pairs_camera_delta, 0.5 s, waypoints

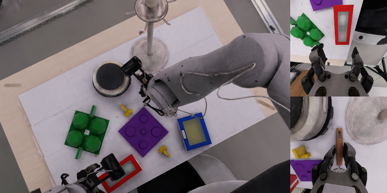R 6 -43 1037, -25 -10 96, 74 -67 12, 24. L -137 263 856, 21 3 98, 57 81 -14, 83. Camera 1024, 0 -18 -98

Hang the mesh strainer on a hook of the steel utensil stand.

R: position x=+0 y=-5 z=-26 grip=-24 | L: position x=+0 y=+0 z=+0 grip=+1
